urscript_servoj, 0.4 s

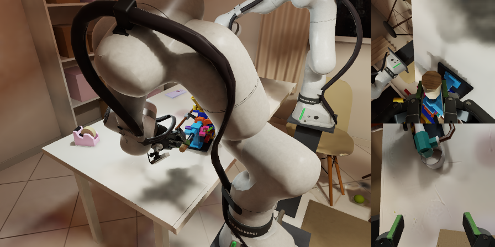R joints 17 10 -12 -119 33 110 -97, 496 -323 206, -27 46 -85, 96 1 -29, 86. L joints -119 -34 114 -142 -24 130 -105, 352 265 104, -41 -71 -58, 70 17 -70, 25. Camera -104 936 642, 49 -73 -48, -83 -55 -1
servoj([0.3005, 0.1794, -0.2176, -2.0726, 0.5791, 1.9157, -1.6919]) # right
rq_move(0) # right
servoj([-2.0764, -0.5973, 1.9890, -2.4814, -0.4177, 2.2690, -1.8249]) # left
rq_move(182) # left

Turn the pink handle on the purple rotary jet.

servoj([-2.1221, -0.6371, 1.9970, -2.4611, -0.4262, 2.2899, -1.8379]) # left
rq_move(255) # left
